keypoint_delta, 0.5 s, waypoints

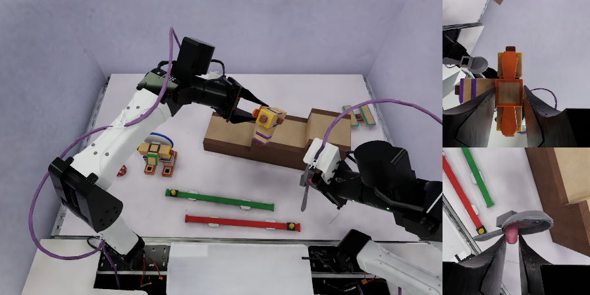R 211 588 247, -55 65 52, 53 -21 82, 14. L 79 492 390, 87 48 10, 36 -76 55, 31. Camera 836, -2 86 51, 100 2 0

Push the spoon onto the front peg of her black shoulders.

R506470484481443537471453511 L514538476493515467515469501
